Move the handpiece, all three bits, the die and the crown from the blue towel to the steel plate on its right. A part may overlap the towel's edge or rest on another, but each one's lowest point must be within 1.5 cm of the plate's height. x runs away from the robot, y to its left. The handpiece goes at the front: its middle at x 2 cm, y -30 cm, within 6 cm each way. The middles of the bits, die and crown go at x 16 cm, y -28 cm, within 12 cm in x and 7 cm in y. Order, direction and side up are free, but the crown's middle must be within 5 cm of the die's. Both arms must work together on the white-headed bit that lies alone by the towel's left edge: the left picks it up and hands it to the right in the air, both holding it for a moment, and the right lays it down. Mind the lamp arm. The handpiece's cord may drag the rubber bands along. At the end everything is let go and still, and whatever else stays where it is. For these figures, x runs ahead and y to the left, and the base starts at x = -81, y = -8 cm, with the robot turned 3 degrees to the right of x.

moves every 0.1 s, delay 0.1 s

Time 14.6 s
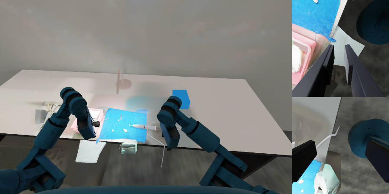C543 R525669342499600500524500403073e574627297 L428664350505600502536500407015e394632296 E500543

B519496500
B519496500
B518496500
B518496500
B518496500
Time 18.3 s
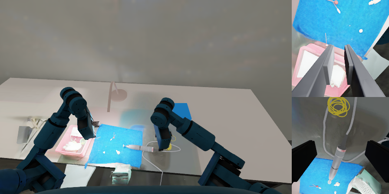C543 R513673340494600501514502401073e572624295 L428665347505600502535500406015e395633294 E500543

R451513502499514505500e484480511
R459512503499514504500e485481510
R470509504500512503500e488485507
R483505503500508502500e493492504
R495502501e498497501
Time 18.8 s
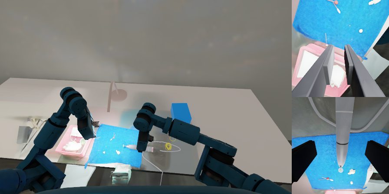C543 R491679341486599502489501401073e565615300 L428665347505600502535500406015e395633294 E500543

hold
hold
hold
hold
R500506499500500500473
R499512498500501500473
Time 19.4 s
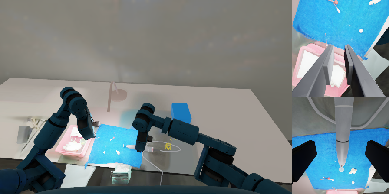C543 R490679342485599502488501401067e564615300 L428665347505600502535500406015e395633294 E500543

R500513498500501500485
R500511498e505498504
R500508499e506495507
R502507501
R501508501
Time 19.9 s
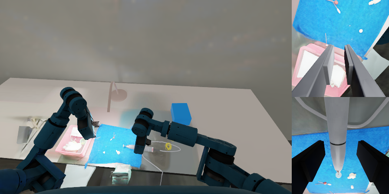C543 R488684340485599503488501401047e565615300 L428665347505600502535500406015e395633294 E500543

R500508500
R500505499
R500502499e504494506
R500502500e504493508
R503501503500500499460
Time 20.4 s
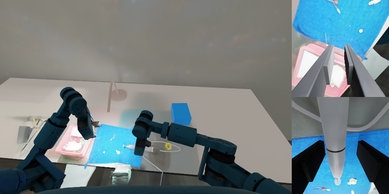C543 R488688340485599502487500401047e565614301 L428665347505600502535500406015e395633294 E500543

R501500501500501500460
R500500500500500500466
R500500500500500500475
R500500501500501500475
R500501500500500500475
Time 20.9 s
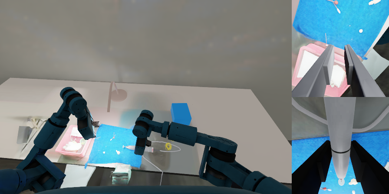C543 R489687340485599502487500401026e566613302 L428665347505600502535500406015e395633294 E500543

R500494500
R500488500
R500486501
R500486500
R500491500
R500497501e502495505
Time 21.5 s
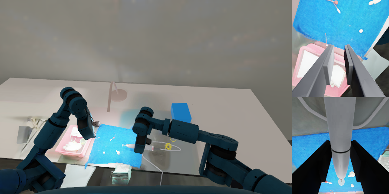C543 R489682340485599502487501401026e566612303 L428665347505600502535500406015e395633294 E500543

Re502495504
hold
hold
hold
R503500499e504501501
R512501495e514505501
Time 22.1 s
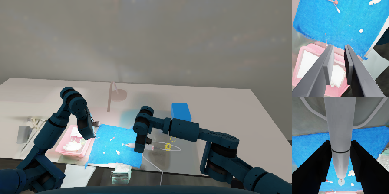C543 R489681340485599502487500401026e568611304 L428665347505600502535500406015e395633294 E500543

R523503491499499500490e527511502
R533504487e537514501
R540503483500499500490e546516499
R544503480e548516496
R544501479500499500490e547514494
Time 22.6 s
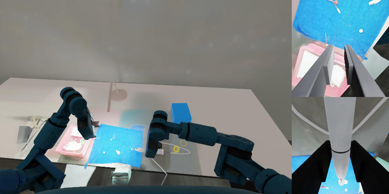C543 R504682333485599502489500401026e584617304 L428665347505600502535500406015e395633294 E500543

R540500479e542511493
R532500483500499500490e533508493
R519500489e520504496
R507500496e507501499
hold
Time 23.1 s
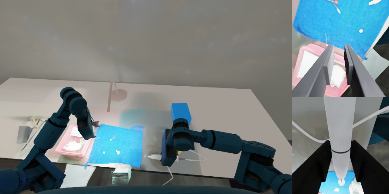C543 R520682324485599501490500400026e602621301 L428665347505600502535500406015e395633294 E500543

hold
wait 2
R500506500
R501512500
R501513500
R501511500
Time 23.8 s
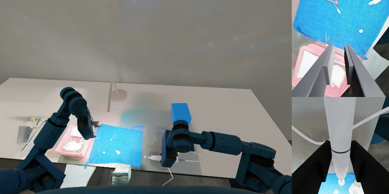C543 R520684324484599502490500400026e602622301 L428665347505600502535500406015e395633294 E500543

R501506500
R500503500
R500501500500500500514
R500500500500500500513
R500500500500500500509
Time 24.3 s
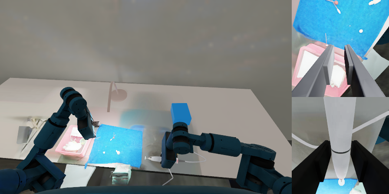C543 R520687324485599501490500400034e602623300 L428665347505600502535500406015e395633294 E500543

hold
hold
hold
R500495500
R500488500
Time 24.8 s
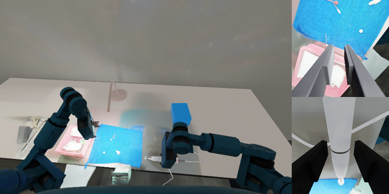C543 R521687324485599501490500400039e602623300 L428665347505600502535500406015e395633294 E500543

R500486500
R500486500
R500486500
R499491501
R499492501500500500485
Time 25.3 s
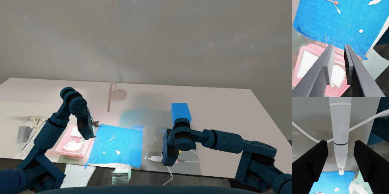C543 R522681324485599501490500401039e603621302 L428665347505600502535500406015e395633294 E500543

R500489500500500500485
R500493500500500500494
hold
hold
hold
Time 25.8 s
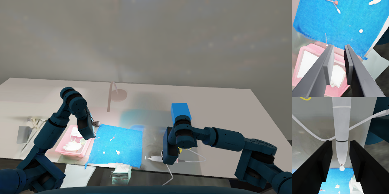C543 R522678325486599501490500401025e603620303 L428665347505600502535500406015e395633294 E500543

L500505503e499500499
L499518511500500501500e497500500
L497532518499500502500e496499501
L493540519498500503500e496498502
L491537516498500504500e496498502
L492524510499500503500e497499501
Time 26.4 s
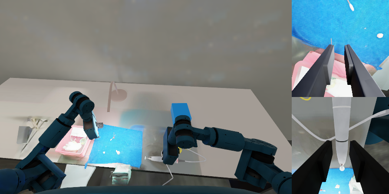C543 R522678325486599501490500401025e602620303 L428679355503600501535500406015e394633294 E500543

L496509504e499500500
hold
hold
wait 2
L497506501e498502498
L491518502e494504494
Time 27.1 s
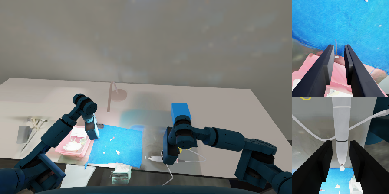C543 R522678325486599501490500401025e602620303 L426684357501600500535500406015e393632294 E500543

L490520501e493504494
L495510499e496502497
L499502499
hold
hold
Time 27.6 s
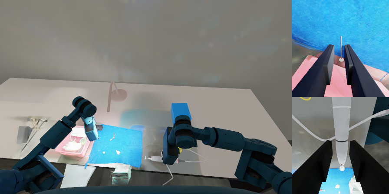C543 R522678325486599501490500401025e602620303 L423688358501600501535501406015e391633293 E500543

hold
L500502498500499500495
L500505496500499500495
L500504498
L500502500
L500501500500500500495
L500500500500500500495
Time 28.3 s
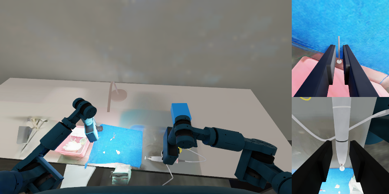C543 R522678325486599501490500401025e602620303 L424690357501600501535501407007e391634292 E500543

L500500500500500500496
hold
hold
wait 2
L501494499500500500507
L503488499
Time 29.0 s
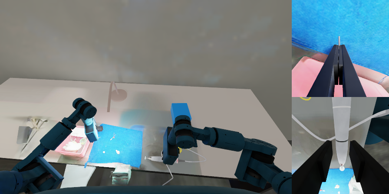C543 R522678325486599501490500401025e602620303 L423690357501600501536501407001e391634292 E500543

L504487500
L504487501
L503490501
L502496501
hold
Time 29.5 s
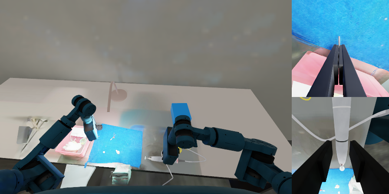C543 R522678325486599501490500401025e602620303 L424685356500600500536500407001e392633293 E500543

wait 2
L506498496500502499500e500502498
L520493484501508495500e502507492
L535488471501515492500e503513485
L541485461501520490500e504515482
L540482457502520489500e504515480
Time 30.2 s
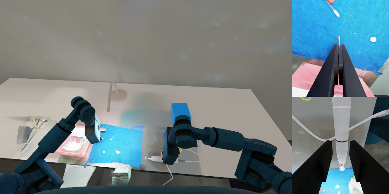C543 R522678325486599501490500401025e602620303 L435680348509600502520500402001e393636290 E500543

L532483461502517490500e503513482
L519489475502511494500e502508488
L507496490501504498500e501503495
L501500498
hold
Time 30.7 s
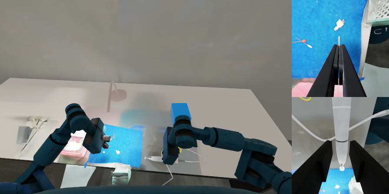C543 R522678325486599501490500401025e602620303 L446674335521598501499502400001e394641283 E500543

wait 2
R491500501500499502500e497501499
R469501504499498508500e487504497
R442500507498496515500e475508494
R422498510499495520500e464509491
R412494512500495522500e457509488
